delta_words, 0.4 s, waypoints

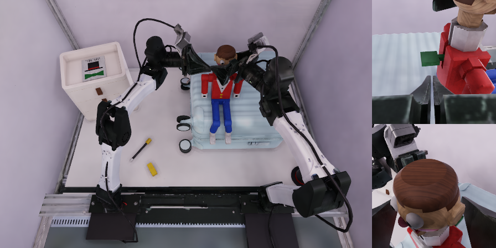R 104 536 565, -67 -12 73, 73 7 68, 84. L 56 613 617, 99 -9 -15, -15 -7 -99, 0. Camera 971, -3 85 52, 100 4 0

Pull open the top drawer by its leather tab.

R right 4 up 29 near 4 tipaway 6 open 1 L left 10 up 32 near 10 tipaway 5 cw 1 tipright 2
